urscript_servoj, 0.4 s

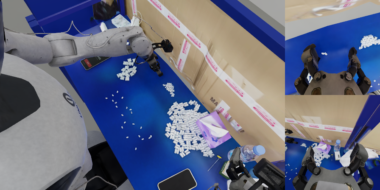R joints -86 -75 121 -127 -48 -25 60, 459 -345 330, 93 25 -26, 26 -97 -1, 120. L joints 48 -72 -59 -59 49 -1 -59, 550 212 14, 36 -22 -91, -23 -96 14, 96. Camera 171 -218 855, 24 36 -90, 83 -55 0
servoj([-1.5021, -1.3126, 2.1100, -2.2176, -0.8404, -0.4413, 1.0527]) # right
rq_move(0) # right
servoj([0.8390, -1.2509, -1.0279, -1.0288, 0.8622, -0.0131, -1.0272]) # left
rq_move(52) # left

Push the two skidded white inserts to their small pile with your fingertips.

servoj([0.8605, -1.2679, -1.0177, -1.0726, 0.8747, 0.0313, -1.0362]) # left
